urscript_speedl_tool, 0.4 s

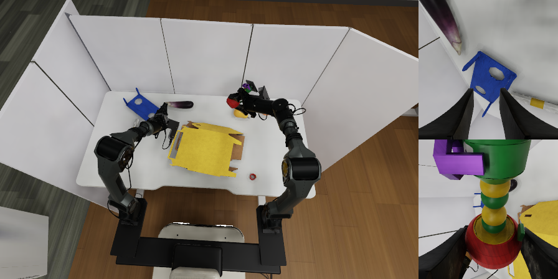R 115 768 581, -70 49 53, 46 87 -19, 58. L -241 932 601, -18 77 61, -37 53 -77, 27. Camera 1067, 1 89 46, 100 -1 0

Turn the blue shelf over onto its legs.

speedl(in_tool([0.001, 0.000, 0.003, -0.01, 0.03, -0.01]), a=5) # right
rq_move(135) # right
speedl(in_tool([-0.053, 0.033, 0.083, -0.55, -0.27, 0.86]), a=5) # left
rq_move(168) # left
